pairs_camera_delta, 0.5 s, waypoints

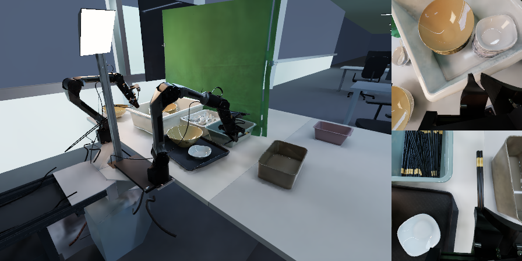R 204 43 986, 39 74 55, 71 14 -69, 10. L -407 -177 1328, 41 68 61, 34 51 -79, 19. Camera 572, 1 -91 -40

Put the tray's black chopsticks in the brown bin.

R: position x=+108 y=+27 z=-40 rotation rx=-3.0 ry=-2.3 rz=-3.6 grip=-10 | L: position x=+79 y=+26 z=-67 rotation rx=+12.3 ry=+29.8 rz=+18.1 grip=+1
